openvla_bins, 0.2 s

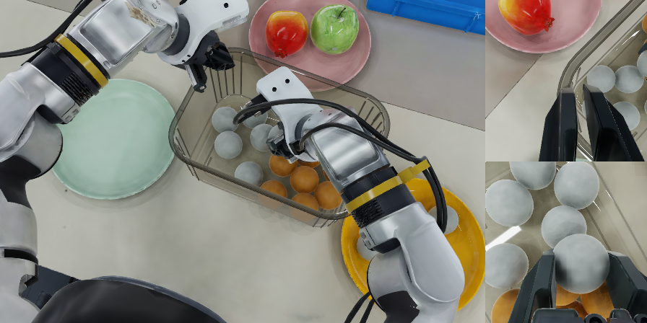R 55 -32 711, -29 -1 96, 80 -55 24, 33. L -17 -136 670, 56 10 82, 37 86 -35, 7. Camera 695, 0 -37 -93

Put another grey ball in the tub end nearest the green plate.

126 129 134 128 128 128 70 128 128 128 128 128 128 0
